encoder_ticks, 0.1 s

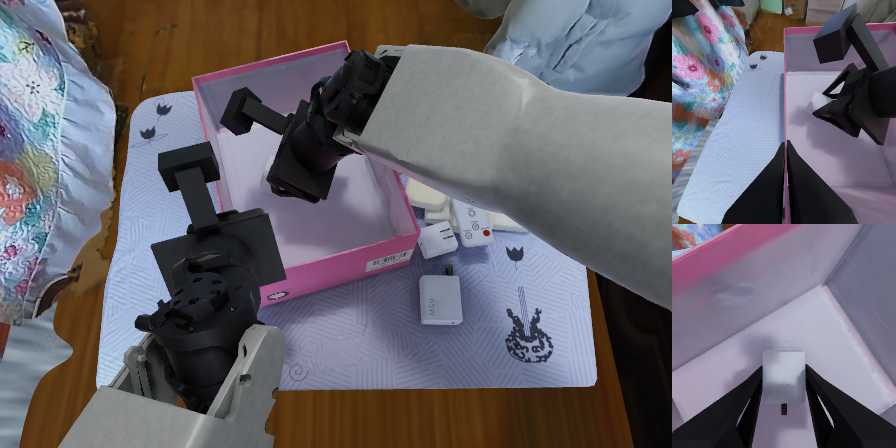R joints -38 -21 68 57 -18 -29 31, 622 3 36, 20 46 -87, 91 -40 0, 47. L joints -8 4 -24 -94 26 34 -39, 524 69 109, 70 10 -71, 13 -99 -1, 3. Torso joints -172. Base. Camera 320 -25 551, 39 -5 -92, -16 -99 -1
1614,1814,2821,2700,1838,1722,2397,47,1962,2089,1778,973,2345,2433,1607,3,-172,0,0,2048

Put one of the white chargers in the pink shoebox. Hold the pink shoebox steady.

1613,1820,2826,2687,1841,1725,2400,2,1962,2089,1778,973,2345,2433,1607,0,-172,0,0,2048
